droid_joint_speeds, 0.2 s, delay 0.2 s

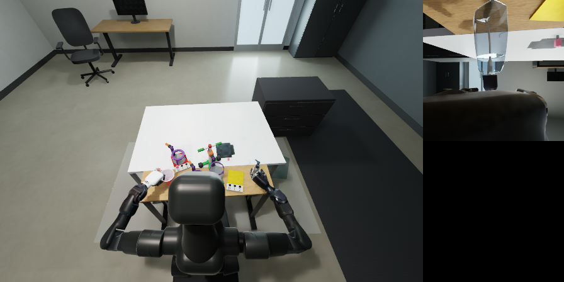R joints -11 -54 18 2 -124 9 -37, 466 -334 138, 94 -7 -34, 8 100 0, 57, tips -55 85 167, -60 158 180, -50 91 113, -69 94 108, -86 95 101. L joints -9 53 -3 -18 34 -8 -28, 399 300 97, 19 -11 -98, 84 -49 22, 5, tips -4 123 149, -3 155 158, 16 107 102, 27 112 103, 43 113 105. Camera -95 -35 1141, 63 1 -78, 2 -100 0

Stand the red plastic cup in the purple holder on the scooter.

[0.00, 0.00, 0.00, 0.00, 0.00, 0.00, 0.00, 0.26, 0.000, 0.000, 0.000, 0.000, 0.000, 0.000, 0.000, 0.000, 0.000, 0.000, 0.000, 0.000, 0.000, 0.000, 0.000, -0.07, 0.11, 0.07, -0.12, -0.16, 0.11, -0.15, 0.98, 0.000, 0.000, 0.000, 0.000, 0.000, 0.000, 0.000, 0.000, 0.000, 0.000, 0.000, 0.000, 0.000, 0.000, 0.000]
